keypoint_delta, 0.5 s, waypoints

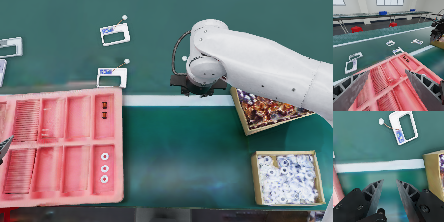R 80 737 282, -1 100 0, 100 1 -7, 29. L -399 635 148, 36 56 75, 90 -1 -43, 83. Camera 831, 0 95 30, 100 0 0

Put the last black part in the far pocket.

R689501528498500507506499495
